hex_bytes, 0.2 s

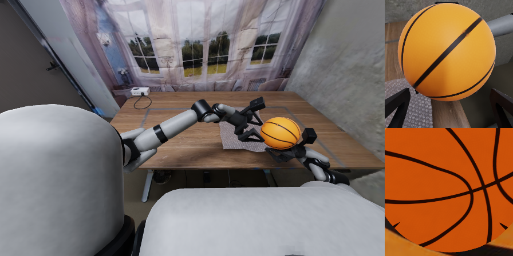R 309 374 297, -94 -19 29, 30 -4 95, 89. L 266 329 307, 89 35 -30, -33 2 -94, 89. Base. Camera 523, 0 71 70, 100 0 0

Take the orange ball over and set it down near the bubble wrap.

6EF81F72C7DB64978002A6D18238AC81879189D022800800800
